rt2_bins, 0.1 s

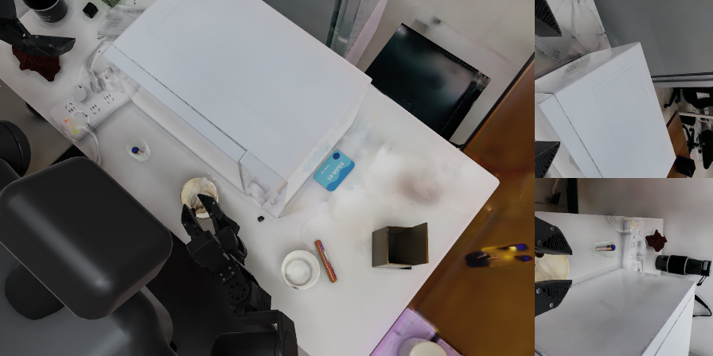R 204 61 167, 18 87 -46, 98 -13 14, 31. L 264 426 348, 73 -34 -60, -41 -91 2, 108. Camera 165 -182 1124, 18 19 -97, 72 -69 0

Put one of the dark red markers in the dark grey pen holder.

0 129 129 129 128 128 128 185 128 128 128 128 128 128 0
